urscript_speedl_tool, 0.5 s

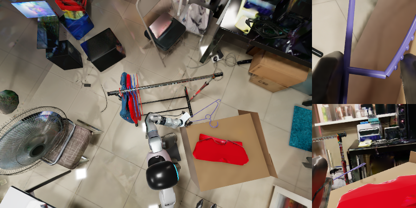R 314 993 -421, 40 -26 88, 92 14 -38, 72. L 266 1204 89, 77 61 20, 51 -39 -77, 42. Camera 1222, 0 98 18, 100 0 0

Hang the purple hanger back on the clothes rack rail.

speedl(in_tool([0.000, 0.000, 0.000, 0.00, 0.00, 0.00]), a=5) # right
rq_move(11) # right
speedl(in_tool([-0.008, -0.025, -0.077, -0.05, 0.25, -0.63]), a=5) # left
rq_move(255) # left
